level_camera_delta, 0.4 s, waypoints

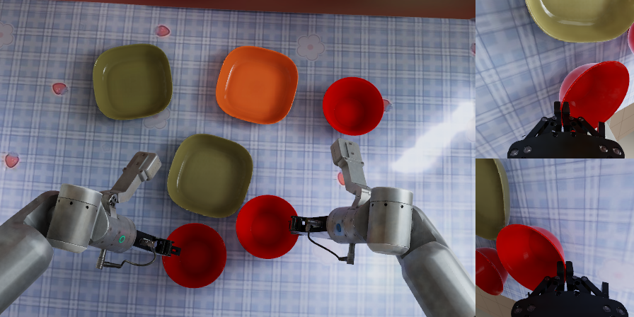R 105 1131 130, -41 91 6, 90 42 -13, 3. L -125 1133 94, 40 91 -10, 89 -41 -20, 2. Camera 1178, 0 98 22, 100 0 0

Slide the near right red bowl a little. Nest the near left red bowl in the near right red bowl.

R510501482500500500497 L502499500500500500498
